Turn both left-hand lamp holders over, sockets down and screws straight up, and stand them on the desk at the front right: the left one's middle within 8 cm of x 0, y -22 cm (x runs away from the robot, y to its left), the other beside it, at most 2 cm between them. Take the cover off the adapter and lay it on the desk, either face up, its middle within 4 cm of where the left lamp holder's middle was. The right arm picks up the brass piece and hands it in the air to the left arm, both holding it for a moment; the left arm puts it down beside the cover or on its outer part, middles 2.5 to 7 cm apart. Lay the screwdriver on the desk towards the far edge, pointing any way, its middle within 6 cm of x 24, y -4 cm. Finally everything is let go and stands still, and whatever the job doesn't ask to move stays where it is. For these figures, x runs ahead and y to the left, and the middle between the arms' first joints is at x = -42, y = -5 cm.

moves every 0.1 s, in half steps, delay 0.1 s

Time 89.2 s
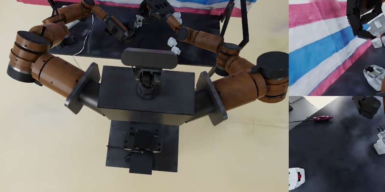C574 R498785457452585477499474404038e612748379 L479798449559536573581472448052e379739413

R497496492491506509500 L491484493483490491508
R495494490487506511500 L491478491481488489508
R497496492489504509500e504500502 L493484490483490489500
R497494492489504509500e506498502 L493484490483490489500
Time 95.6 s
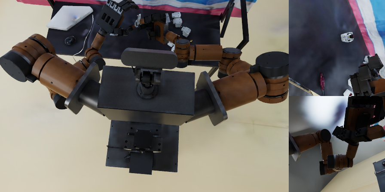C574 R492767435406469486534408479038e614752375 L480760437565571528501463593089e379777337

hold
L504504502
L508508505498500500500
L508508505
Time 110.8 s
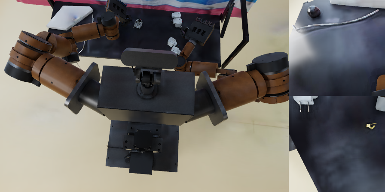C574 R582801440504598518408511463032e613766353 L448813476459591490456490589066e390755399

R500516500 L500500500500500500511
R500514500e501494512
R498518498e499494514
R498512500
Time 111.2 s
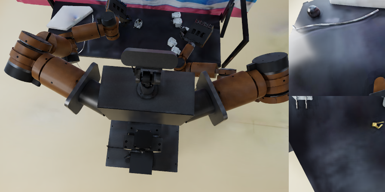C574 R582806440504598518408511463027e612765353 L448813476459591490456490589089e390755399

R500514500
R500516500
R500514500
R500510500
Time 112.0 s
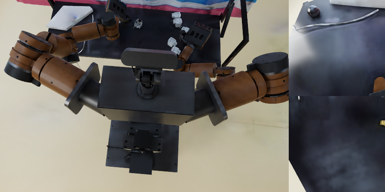C574 R582811440504598518408511463027e611764355 L448813476459591490456490589089e390755399

R500508500
R500506500
R500506500
R500506500e501494512
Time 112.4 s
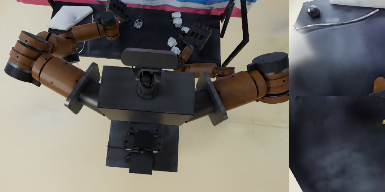C574 R582813440505598518408511463027e610764355 L448813476459591490456490589089e390755399

R500506500e501494514
R498502502
R500504500
R500504500
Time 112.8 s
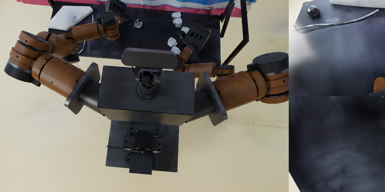C574 R582814440505598518408511463027e610764356 L448813476459591490456490589089e390755399

R500504500
R500506500
R500506500
Re501494514
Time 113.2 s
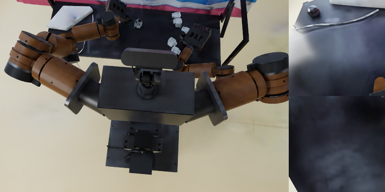C574 R582815440505598518408511463027e609764356 L448813476459591490456490589089e390755399

R500502500e501492516
R500502502
R500504500
R500504500
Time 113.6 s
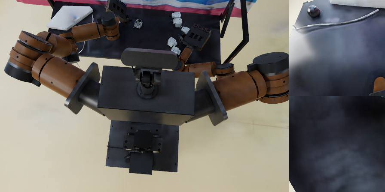C574 R582816440505598518408511463027e609763357 L448813476459591490456490589089e390755399

hold
hold
hold
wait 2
R500502500500498500491
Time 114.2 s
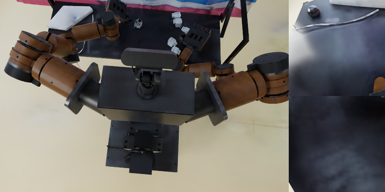C574 R582816440505598518408511463027e609763357 L448813476459591490456490589089e390755399

R502504502500498500491
R504504502
R502504502500496500500
hold
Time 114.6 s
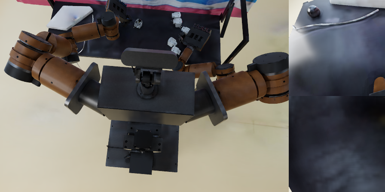C574 R582817440504598518408511462018e610763357 L448813476459591490456490589089e390755399

hold
hold
R500500500500500500491
R500500500500500500491
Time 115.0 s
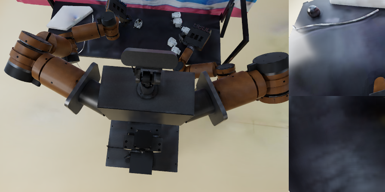C574 R583817441504598518409511461012e611763357 L448813476459591490456490589089e390755399

hold
hold
hold
hold
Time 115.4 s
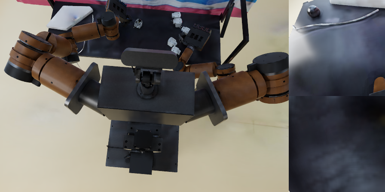C574 R583817441504598518409511461006e611763357 L448813476459591490456490589089e390755399

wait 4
R500498500500500500513
R500496500500500500513
R500496500
R500496498500500500508
R498496498500500500509
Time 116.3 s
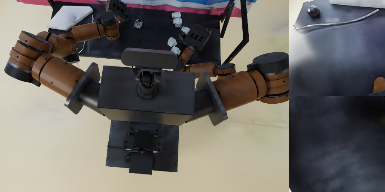C574 R582816440504598518409511461022e611763357 L448813476459591490456490589089e390755399

R498496500
R496498498e499494512
R496500498e497492512
R496498500
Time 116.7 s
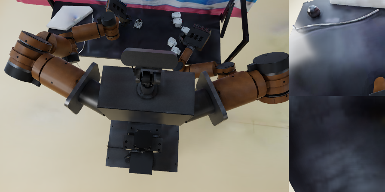C574 R582816440504598518409511461028e611763358 L448813476459591490456490589089e390755399

R496498498
R496498498
R496500498500504500500
R498502498500506500500
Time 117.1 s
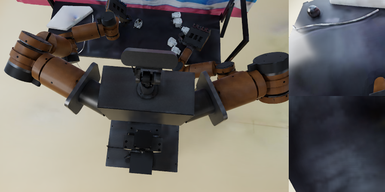C574 R581816440504598518408511462028e610762359 L448813476459591490456490589089e390755399

R496502496500506500500
R496500496500506500500
R498500498e489492509
R500504498e497494512
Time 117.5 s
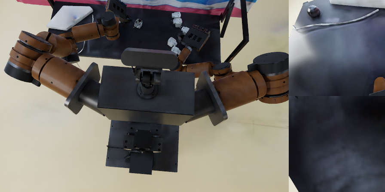C574 R581816439505598518407511466028e605761357 L448813476459591490456490589089e390755399

hold
hold
hold
hold
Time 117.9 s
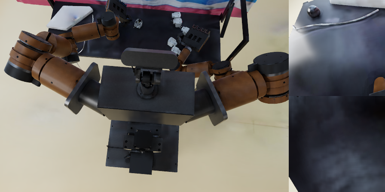C574 R581817439505598518407511466028e605761359 L448813476459591490456490589089e390755399

hold
R500500500500500500506
R500500500500500500506
hold
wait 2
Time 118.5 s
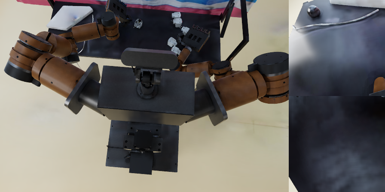C574 R581817439505598518407511466034e605761359 L448813476459591490456490589089e390755399

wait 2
R500502500
hold
R500504500
R500504500
R500500500
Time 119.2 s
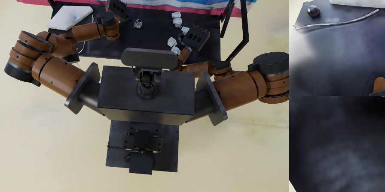C574 R581817439505598518407511466033e605761358 L448813476459591490456490589089e390755399

hold
hold
hold
R500494500
R502488498
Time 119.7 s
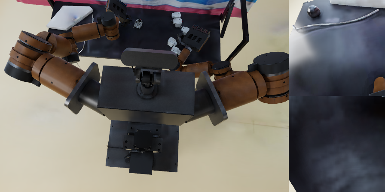C574 R581817439505598518407511466033e605761359 L448813476459591490456490589089e390755399

R506486498
R508488497
R508494497
R508498499
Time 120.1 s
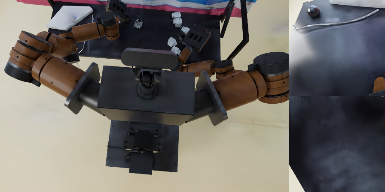C574 R582814438505598518407511466033e608761360 L448813476459591490456490589089e390755399

R508498499
R506500500
R504500500
R504498498e505494512
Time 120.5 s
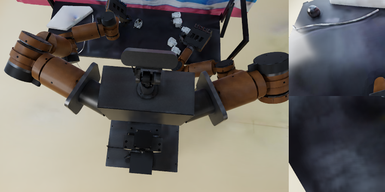C574 R583814438505598518407511466033e610761361 L448813476459591490456490589089e390755399

R504500500e505494512
R504500502
R504502500
R504502500
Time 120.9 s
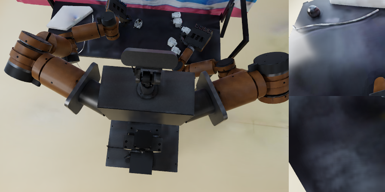C574 R584814438505598518407511466033e611760362 L448813476459591490456490589089e390755399

R504502500
R502504500
hold
R500502500
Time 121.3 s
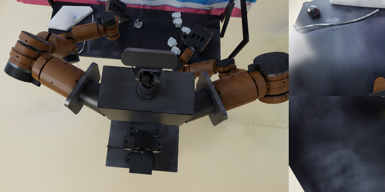C574 R585815438505598518407511466033e611761362 L448813476459591490456490589089e390755399

R500504502
hold
R500502500
hold
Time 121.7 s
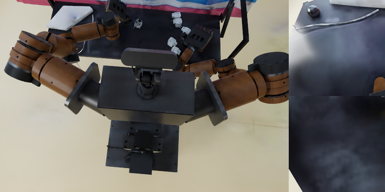C574 R585815438505598518407511466033e611761362 L448813476459591490456490589089e390755399

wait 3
R500500498
R498500496
R496500496
R498500494
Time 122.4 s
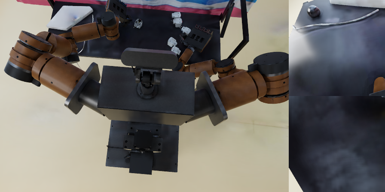C574 R584816438505598518407511466033e610761362 L448813476459591490456490589089e390755399

R498500494
R496500496
R498496496
R500496496
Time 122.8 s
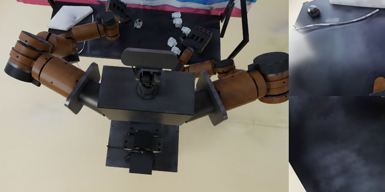C574 R584815437505598518407511466033e610761361 L448813476459591490456490589089e390755399

R498496496
R496494496
R496496498
R498498498
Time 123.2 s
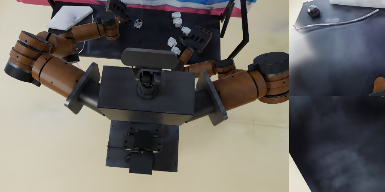C574 R583815436505598518407511466033e610761361 L448813476459591490456490589089e390755399

R498500496
R496500496
hold
R498498498
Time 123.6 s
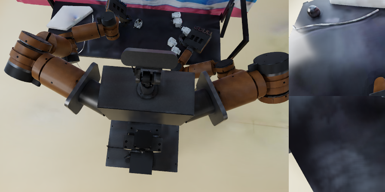C574 R582814435505598518407511466033e609761361 L448813476459591490456490589089e390755399

R498498496
hold
hold
Re499494508
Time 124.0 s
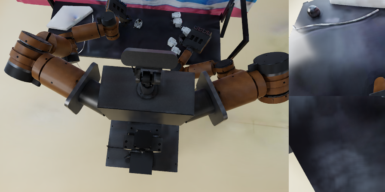C574 R582814435505598518407511466033e609761361 L448813476459591490456490589089e390755399

Re499494508
hold
hold
hold
